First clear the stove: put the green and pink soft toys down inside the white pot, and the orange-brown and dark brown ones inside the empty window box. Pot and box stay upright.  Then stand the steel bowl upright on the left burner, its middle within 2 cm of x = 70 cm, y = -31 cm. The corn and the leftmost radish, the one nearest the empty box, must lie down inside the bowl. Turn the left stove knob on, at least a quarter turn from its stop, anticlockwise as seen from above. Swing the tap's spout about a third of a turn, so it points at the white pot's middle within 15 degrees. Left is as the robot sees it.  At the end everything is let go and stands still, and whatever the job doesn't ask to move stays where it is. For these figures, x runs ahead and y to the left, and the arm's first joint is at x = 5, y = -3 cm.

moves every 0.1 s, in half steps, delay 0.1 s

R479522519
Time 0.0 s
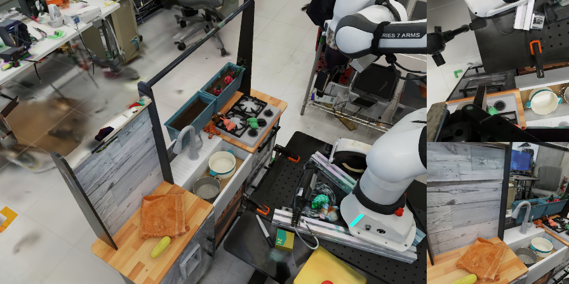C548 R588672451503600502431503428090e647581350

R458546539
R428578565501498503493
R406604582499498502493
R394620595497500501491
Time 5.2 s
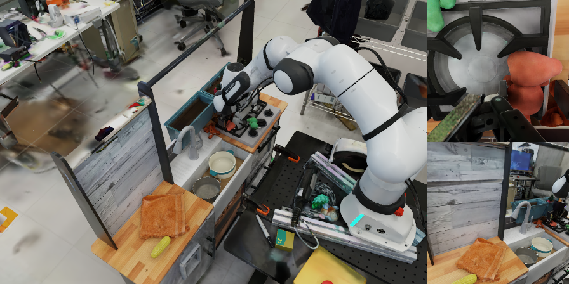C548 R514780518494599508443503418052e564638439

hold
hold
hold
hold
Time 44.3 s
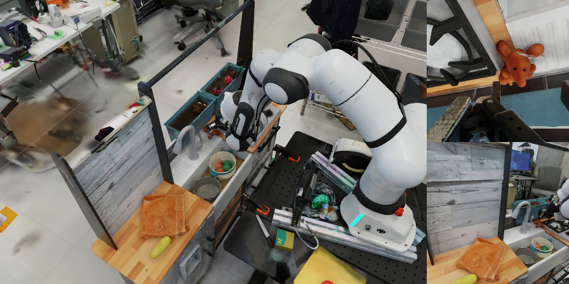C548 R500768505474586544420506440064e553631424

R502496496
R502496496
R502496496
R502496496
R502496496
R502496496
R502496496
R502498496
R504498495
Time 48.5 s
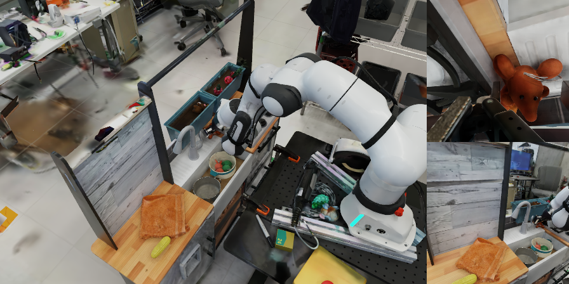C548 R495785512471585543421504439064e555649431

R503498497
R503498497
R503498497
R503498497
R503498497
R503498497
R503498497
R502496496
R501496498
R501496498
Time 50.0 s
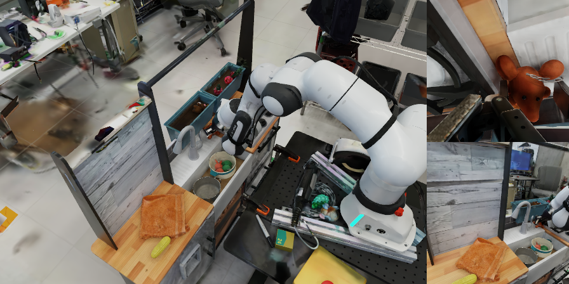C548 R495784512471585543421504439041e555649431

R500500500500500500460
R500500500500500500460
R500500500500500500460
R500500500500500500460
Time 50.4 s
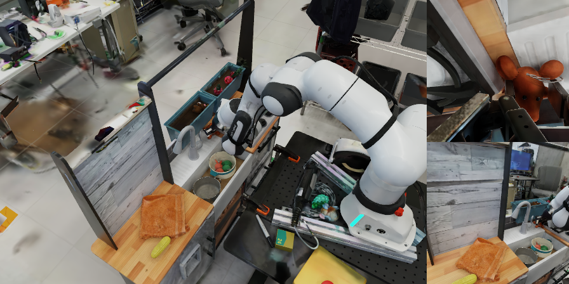C548 R495784512471585543421504439040e555647431

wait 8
R512478492
R527456483
R544426471501492498490
R558402459500486494490
R559368451497476490490
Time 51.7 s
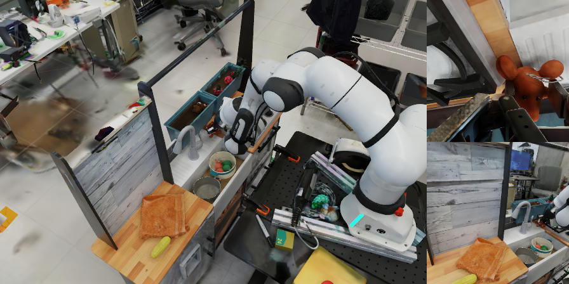C548 R498779510469585544422504438040e556642431

R557344446497470486490
R537324446497466486490
R519314443495464485490
R494318446494462482490
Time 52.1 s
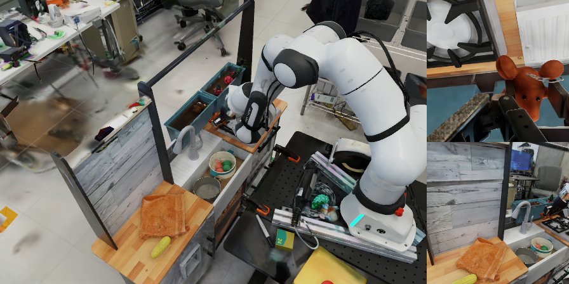C548 R503755504467586539432507427040e563618429

R479320452495460481490
R440352478496470483490
R408386503495480485490
R376436529495488487490
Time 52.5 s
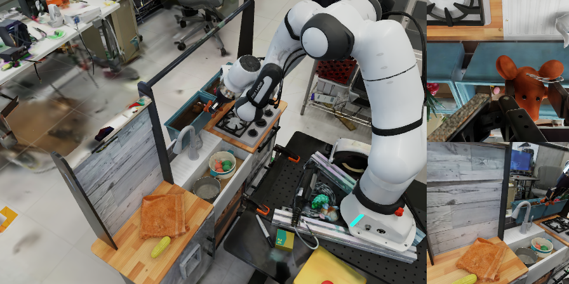C548 R495731498468589532444510417040e573601425

R350476549494492489490
R361522560494496493490
R375560561495498496490
R412596550
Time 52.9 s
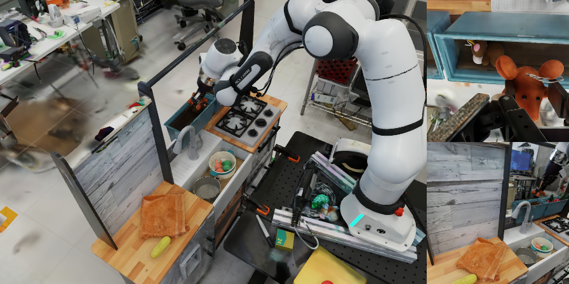C548 R478726501472591529447511416040e571603425

R441616538
R464618530
R473610528
R478592528
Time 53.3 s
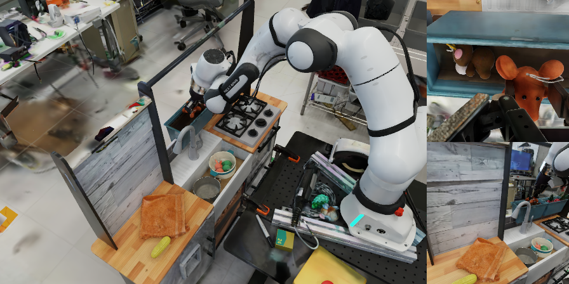C548 R475742502474593527448510415040e565615429

R479580524502500505490
R479552524502500505490
R480532522
R479516524
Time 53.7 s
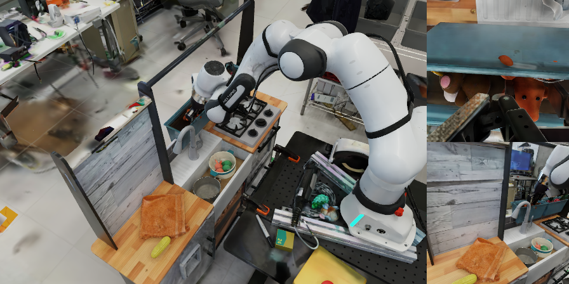C548 R475751502473592527448509415040e562621431

R480508522
R482506523503500503517
R483508521503500503520
R484508517503500503521
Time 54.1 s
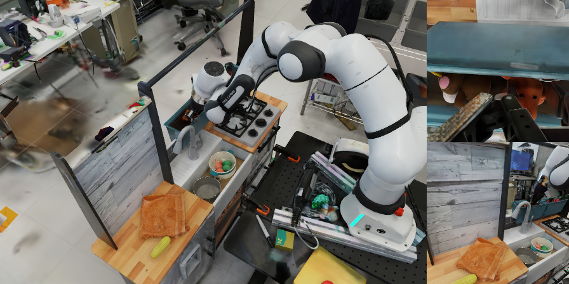C548 R474751503472592527448509415042e562623431

R486506514501500503514
R490504509
R496500505
hold
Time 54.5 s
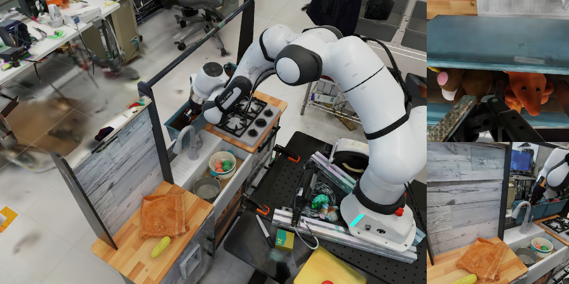C548 R472753505471592528448509415056e561625432

hold
R503498497
R503498497
R503498497
R503498497
R503498497
R503498497
R503498497
R503498497
R503498497
R503498497
R503498497
R503498497
R503498497
R503498497
R503498497
R503498497
hold
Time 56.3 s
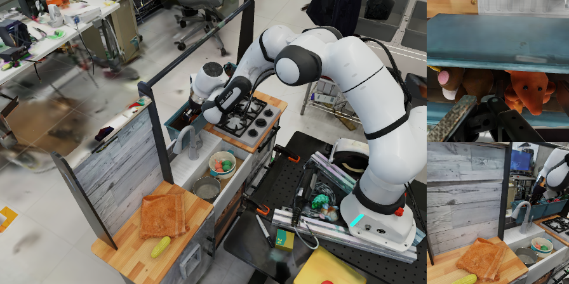C548 R472753505471592528448509415056e561625432

hold
hold
hold
hold
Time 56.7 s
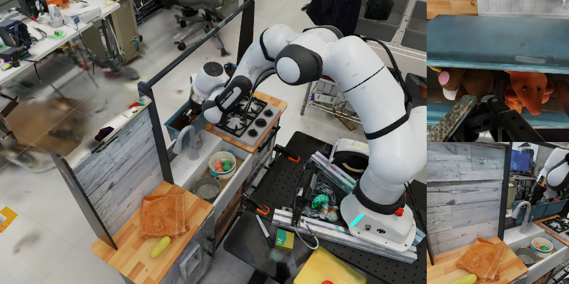C548 R473752505471592528448509415056e561624431

hold
R508472492
R516444483
R542418465498502499500
R566402449497504497500
R602426425490512492492
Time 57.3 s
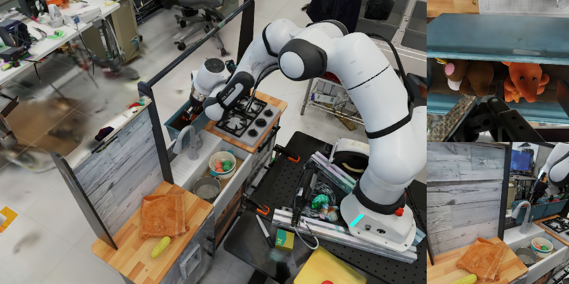C548 R475744502472592527448509415056e564617429

R627452407485518489492
R628496384479524487489
R616526370478528485495
R584552364478528485490
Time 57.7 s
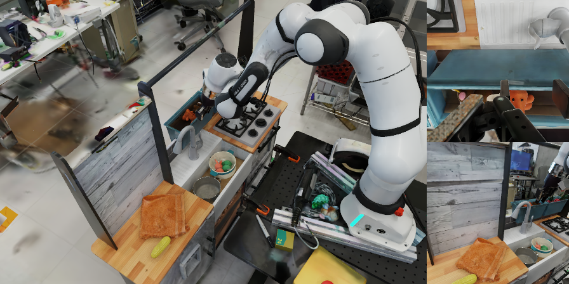C548 R492741488479595521442505419044e568604424

R555568361481528483494
R534576365483530484490
R525580370483530484495
R517598390483530484491
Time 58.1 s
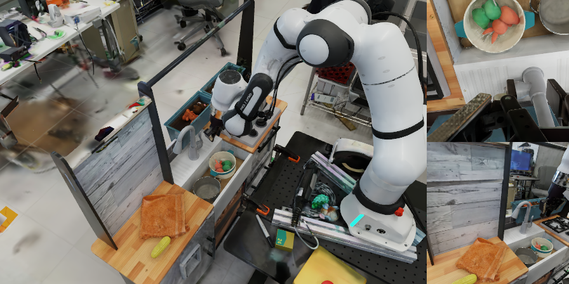C548 R500752464488599512433501426032e566602418

R513616410483528484494
R506642448483528484490
R498660478483530484494
R486626503489522489500
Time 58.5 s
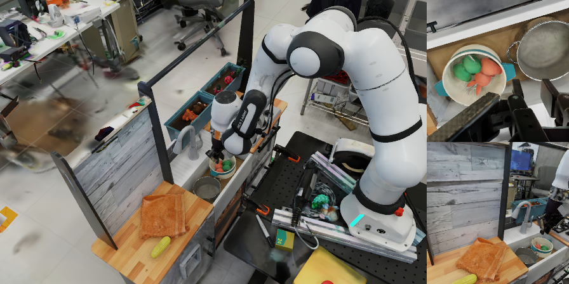C548 R505768450498600502424500435021e560608417

R475586518493516495500
R472546521498510499500
R472522521500508500500
R475510518500506500500
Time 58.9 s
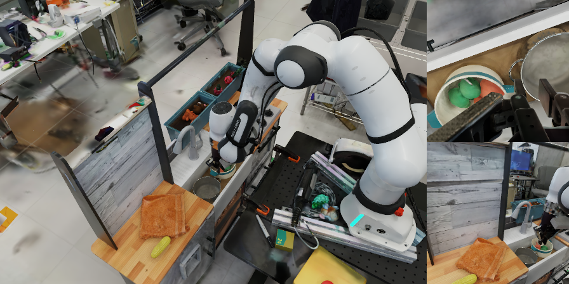C548 R504777450500600500422500438021e556617420

R478510512500506500500
R481512509
R488512508
R496510505
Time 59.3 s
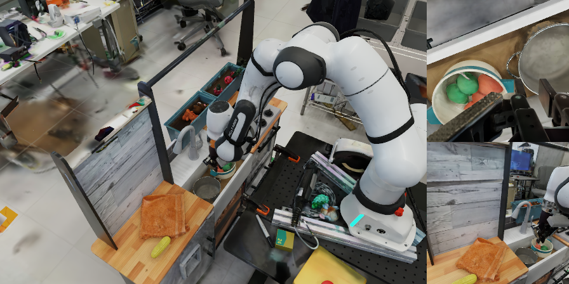C548 R502778452500600500420500440021e555618420

R498506504
hold
hold
R503494499
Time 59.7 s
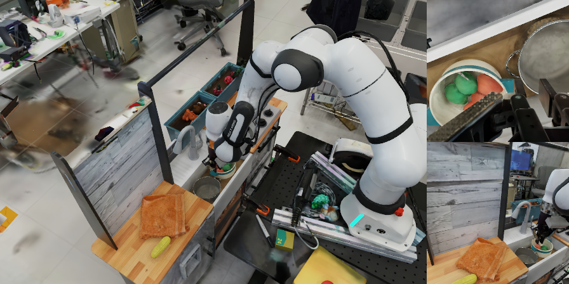C548 R501779452500600500420499440021e555619421

R503496499
R503496499
R503496499
R503496499
R503496499
R503496499
R503496499
R503496499
R503496499
R503496499
R503496499
R503496499
R503496497
R503498497
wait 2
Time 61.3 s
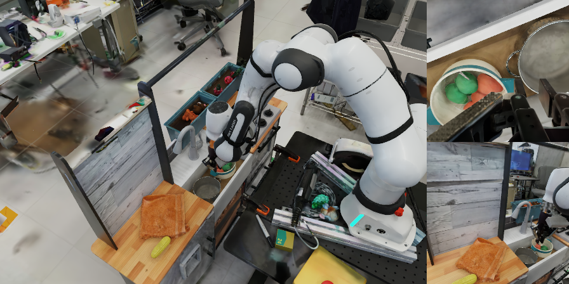C548 R502779452500600500420500440021e555619421

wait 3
R500530500
R500560500
R500586500
R494604504
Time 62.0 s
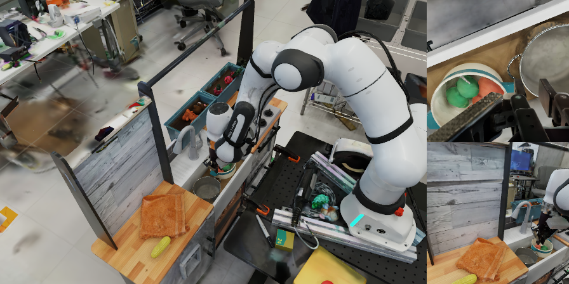C548 R504782451501600499420500440021e554622421

R487608510
R483604515
R481588516
R480576518
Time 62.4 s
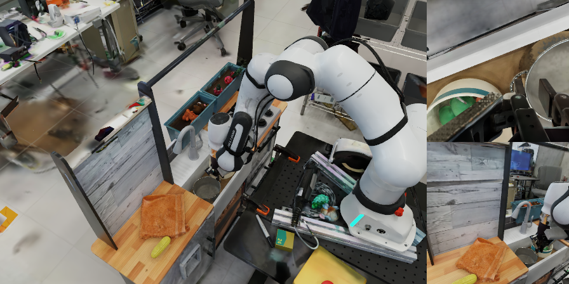C548 R504793450501600498420500440021e552630423

R482554518
R482538517
R484528517
R485522515
